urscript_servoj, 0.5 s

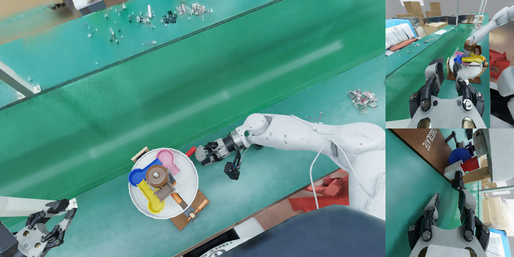R joints -30 -42 -9 -72 -106 5 -51, 359 -98 42, -1 94 -34, 51 29 81, 47. L joints -101 -13 132 -110 39 -35 51, 346 271 331, 43 -90 -8, -90 -43 0, 20. Camera 216 4 910, 29 -14 -95, -44 -90 0
servoj([-0.5191, -0.7298, -0.1591, -1.2498, -1.8546, 0.0882, -0.8924]) # right
rq_move(155) # right
servoj([-1.7584, -0.2315, 2.3034, -1.9158, 0.6728, -0.6090, 0.8973]) # left
rq_move(214) # left

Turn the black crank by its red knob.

servoj([-0.4636, -0.8320, -0.1287, -1.1076, -1.8228, 0.0246, -0.9469]) # right
rq_move(213) # left
